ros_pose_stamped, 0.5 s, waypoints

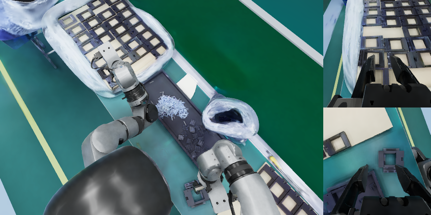R 175 -143 62, -16 -44 -88, -94 35 -1, 61. L 179 446 78, 1 76 -65, 100 -1 0, 34. Camera 107 16 663, 19 25 -95, 80 -61 0
right_pose: {position: {x: 0.1754, y: -0.1430, z: 0.0622}, orientation: {x: 0.551, y: -0.799, z: 0.140, w: 0.198}}
right_gripper: {position: 0.0610}
left_pose: {position: {x: 0.1790, y: 0.4461, z: 0.0779}, orientation: {x: -0.644, y: -0.640, z: -0.299, w: 0.293}}
left_gripper: {position: 0.0344}

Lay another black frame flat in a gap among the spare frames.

right_pose: {position: {x: 0.1753, y: -0.1431, z: 0.0626}, orientation: {x: 0.547, y: -0.803, z: 0.135, w: 0.195}}
right_gripper: {position: 0.0618}
left_pose: {position: {x: 0.1793, y: 0.4330, z: 0.1004}, orientation: {x: -0.647, y: -0.639, z: -0.298, w: 0.292}}
left_gripper: {position: 0.0355}
